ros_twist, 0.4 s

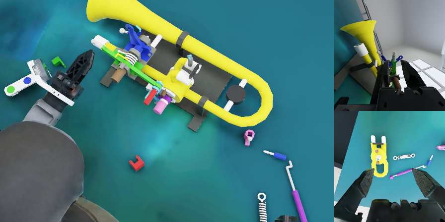R 129 -342 127, 8 16 -98, 95 30 12, 81. L 339 148 150, 95 -22 21, -24 -16 96, 25. Camera 6 -175 949, 33 14 -93, 40 -92 0

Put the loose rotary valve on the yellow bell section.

right_twist: {linear: {x: -0.041, y: -0.065, z: 0.031}, angular: {x: -0.24, y: 0.13, z: -0.06}}
right_gripper: {position: 0.082}
left_twist: {linear: {x: 0.000, y: 0.000, z: 0.000}, angular: {x: 0.00, y: 0.00, z: 0.00}}
left_gripper: {position: 0.025}
